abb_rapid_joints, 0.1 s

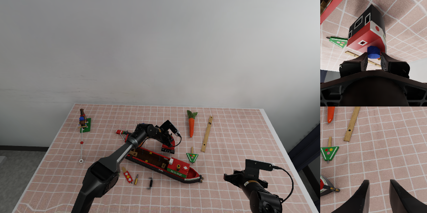R joints -12 50 -41 2 40 -3, 255 -342 215, 68 -11 -73, -16 -99 0, 22. L joints -29 138 -124 -26 47 40, 494 -72 98, 33 -53 -78, 84 54 -1, 26. Camera -43 -37 890, 70 2 -71, 3 -100 0
T_ROB_R: MoveAbsJ [-11.5,50.2,-41.1,1.7,40.3,-3.3], vmax, fine, tool0;
T_ROB_R: g_MoveTo 21.5;
T_ROB_L: MoveAbsJ [-28.7,137.8,-124.0,-25.8,46.7,39.6], vmax, fine, tool0;
T_ROB_L: g_MoveTo 25.8;

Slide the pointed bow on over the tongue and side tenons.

T_ROB_R: g_MoveTo 21.9;
T_ROB_L: MoveAbsJ [-28.6,136.4,-124.1,-26.1,46.7,39.6], vmax, fine, tool0;
T_ROB_L: g_MoveTo 0.0;
